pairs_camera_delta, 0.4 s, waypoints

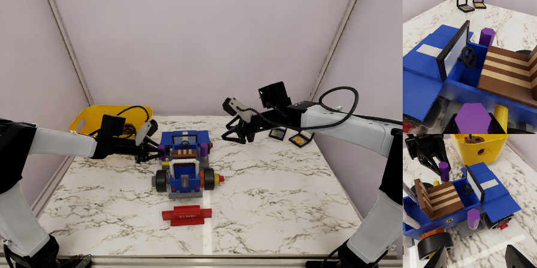R 90 -9 683, -80 22 56, 34 -61 72, 56. L -156 62 746, 84 15 52, 38 52 -76, 29. Camera 647, 1 -76 -65

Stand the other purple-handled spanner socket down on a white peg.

R: position x=+0 y=+0 z=+0 rotation rx=+0.0 ry=+0.0 rz=-0.1 grip=+1 | L: position x=+2 y=-16 z=-3 rotation rx=+3.6 ry=+1.4 rz=-0.7 grip=-29
